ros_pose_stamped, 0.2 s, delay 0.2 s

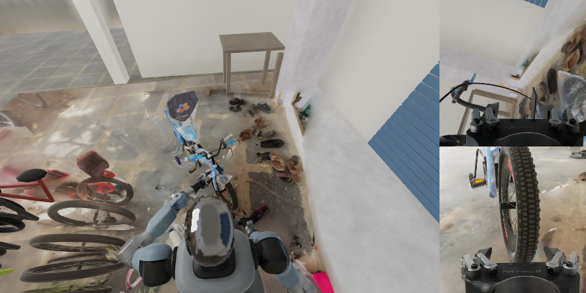R 399 -179 272, 82 27 -51, 30 -95 -2, 82. L 581 -1 571, 68 -72 -15, -30 -8 -95, 64. Camera -130 -27 1670, 67 -4 -74, -9 -100 -3
right_pose: {position: {x: 0.3990, y: -0.1791, z: 0.2716}, orientation: {x: -0.858, y: -0.127, z: -0.489, w: 0.087}}
right_gripper: {position: 0.0822}
left_pose: {position: {x: 0.5807, y: -0.0005, z: 0.5713}, orientation: {x: -0.374, y: 0.660, z: -0.633, w: 0.153}}
left_gripper: {position: 0.0635}

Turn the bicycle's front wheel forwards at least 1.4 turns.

finished: true
